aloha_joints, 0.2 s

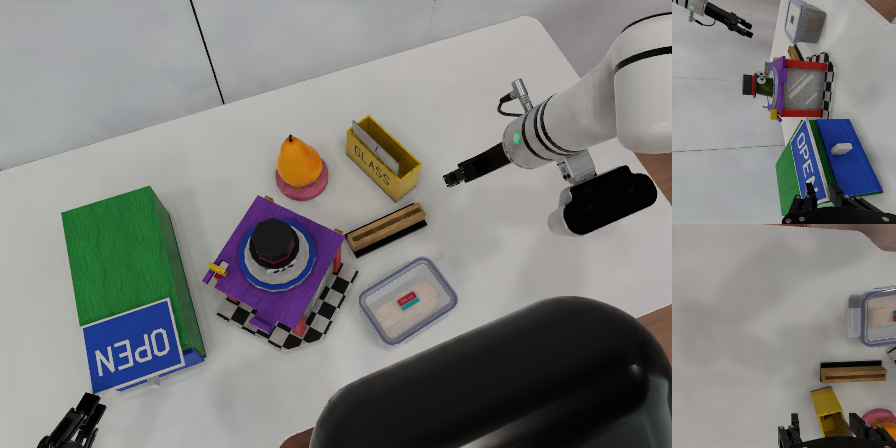R joints 46 59 -136 -115 -119 -68 66, 356 -240 176, 34 2 -94, -5 100 0, 61. L joints 20 -103 76 48 -124 -82 -143, 253 307 118, 77 -57 -27, -22 17 -96, 23. Camera 99 56 767, 38 -15 -91, -36 -93 0
[0.353, -1.803, 1.327, 0.844, -2.161, -1.437, -2.503, 0.36, 0.805, 1.035, -2.374, -2.000, -2.072, -1.196, 1.145, 0.97]

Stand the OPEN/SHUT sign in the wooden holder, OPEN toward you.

[0.312, -1.843, 1.341, 0.845, -2.139, -1.378, -2.504, 0.35, 0.805, 1.035, -2.374, -2.000, -2.072, -1.196, 1.145, 0.99]
